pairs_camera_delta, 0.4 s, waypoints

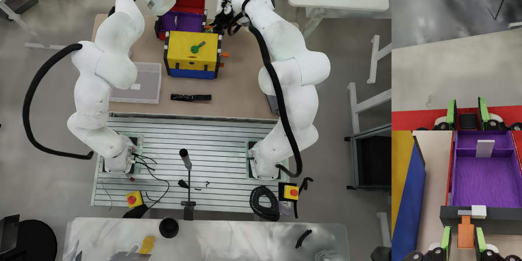R 77 -545 1199, -76 5 65, 12 -97 22, 28. L -64 -746 1125, 10 -59 80, 99 13 -3, 26. Camera 1164, 0 -22 -98

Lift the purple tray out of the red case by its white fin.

R: position x=+29 y=-5 z=-26 rotation rx=+0.0 ry=+0.2 rz=+0.5 grip=+10 | L: position x=-4 y=+25 z=-47 rotation rx=+0.0 ry=+0.1 rz=+0.0 grip=+12
